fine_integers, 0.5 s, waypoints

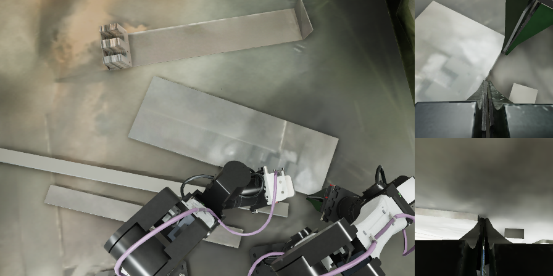R 118 -236 11, 25 22 -94, -84 53 -10, 1. L 151 -169 18, 3 -93 -35, -100 -2 -3, 1. Camera 18 25 1027, 27 -4 -96, -15 -99 0
11792,-23580,1095,-13753,24497,951,57,15078,-16886,1839,14817,-14784,10565,93

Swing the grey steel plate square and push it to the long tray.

13186,-25949,1199,-13979,24393,-458,183,16549,-17113,1365,15116,-14928,10883,144
